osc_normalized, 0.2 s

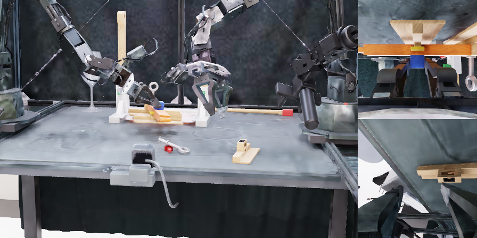R -195 -154 105, -37 -17 -91, 86 -43 -27, 46. L 27 23 85, 30 -81 -51, 94 34 1, 24. Camera -1398 -212 321, 97 12 -19, 12 -99 1

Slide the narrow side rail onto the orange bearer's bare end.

[0.045, -0.044, -0.028, -0.123, -0.115, 0.146, -0.95, 0.000, 0.000, 0.000, 0.000, 0.000, 0.000, 1.00]
